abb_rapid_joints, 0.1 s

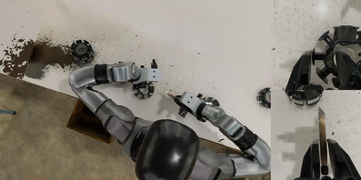R joints -53 -68 45 -46 68 46 12, 185 -9 56, 11 73 -68, 99 -10 5, 12. L joints -46 83 -24 -44 -71 78 -26, 192 137 38, 12 -34 -93, -92 -39 2, 32. Camera 19 85 818, 16 9 -98, 45 -89 -1
T_ROB_R: MoveAbsJ [-52.5,-67.7,45.5,-45.6,68.3,46.4,12.1], vmax, fine, tool0;
T_ROB_R: g_MoveTo 12.3;
T_ROB_L: MoveAbsJ [-45.7,82.7,-23.6,-43.6,-70.8,77.7,-26.0], vmax, fine, tool0;
T_ROB_L: g_MoveTo 32.0;

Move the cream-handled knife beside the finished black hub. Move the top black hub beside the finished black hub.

T_ROB_R: MoveAbsJ [-58.1,-57.5,50.7,-46.8,64.8,51.2,9.5], vmax, fine, tool0;
T_ROB_R: g_MoveTo 0.0;
T_ROB_L: MoveAbsJ [-42.1,81.5,-26.1,-44.0,-66.4,74.4,-24.8], vmax, fine, tool0;
T_ROB_L: g_MoveTo 0.0;
